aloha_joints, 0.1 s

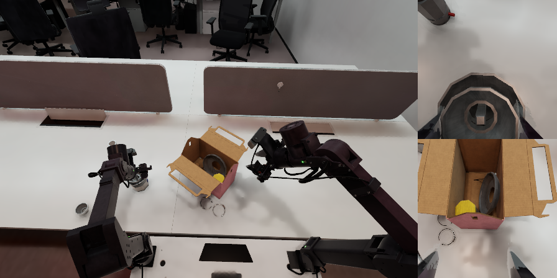R joints 40 73 91 -65 -8 -12, 241 -77 300, 39 54 -75, 81 -59 0, 60. L joints 20 71 52 -43 2 4, 281 394 101, 41 11 -91, 28 -96 0, 64. Camera -100 75 817, 64 0 -77, 2 -100 2
[0.351, 1.246, 0.900, -0.743, 0.034, 0.061, 0.72, 0.690, 1.282, 1.595, -1.138, -0.142, -0.201, 0.68]

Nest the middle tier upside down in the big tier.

[0.352, 1.243, 0.906, -0.746, 0.037, 0.064, 0.60, 0.690, 1.282, 1.595, -1.138, -0.142, -0.201, 0.68]
